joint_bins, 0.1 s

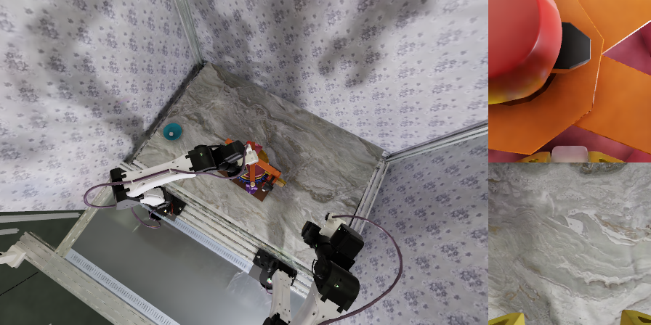R joints -2 65 81 -83 -2 -4, 223 -307 253, 38 1 -92, 3 -100 0, 43. L joints -40 93 83 -50 8 -4, 300 33 188, 30 -42 -86, -62 -77 16, 15. Camera 168 -44 942, 20 11 -97, 50 -87 0

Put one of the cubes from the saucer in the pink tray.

128 128 128 128 128 128 121 128 128 128 128 128 128 77
